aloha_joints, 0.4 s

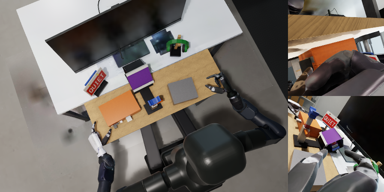R joints 13 -53 12 -21 9 -25 -29, 322 -276 217, 52 85 -8, 73 -40 55, 33, tips 16 91 171, 17 140 186, 0 92 117, -19 97 120, -36 104 117. L joints 3 59 -37 -3 -14 -10 46, 371 345 50, 65 -69 -31, 76 59 29, 85, tips -8 72 167, -6 169 175, 10 97 113, 24 100 112, 41 104 109. Camera 177 167 1456, 18 -8 -98, -44 -90 0
[0.059, 1.024, -0.648, -0.053, -0.252, -0.170, 0.796, 0.88, -0.008, 0.072, 0.167, -0.006, 0.169, 0.175, 0.010, 0.097, 0.113, 0.024, 0.100, 0.112, 0.041, 0.104, 0.109, 0.234, -0.932, 0.206, -0.365, 0.161, -0.436, -0.500, 0.33, 0.016, 0.091, 0.171, 0.017, 0.140, 0.186, 0.000, 0.092, 0.117, -0.019, 0.097, 0.120, -0.036, 0.104, 0.117]

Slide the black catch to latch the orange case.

[0.056, 0.984, -0.630, -0.088, -0.227, -0.109, 0.803, 0.94, -0.007, 0.072, 0.167, -0.006, 0.169, 0.175, 0.010, 0.097, 0.113, 0.024, 0.100, 0.112, 0.041, 0.104, 0.109, 0.234, -0.932, 0.206, -0.365, 0.161, -0.436, -0.500, 0.41, 0.016, 0.092, 0.171, 0.017, 0.140, 0.186, 0.000, 0.092, 0.117, -0.019, 0.097, 0.120, -0.036, 0.104, 0.117]
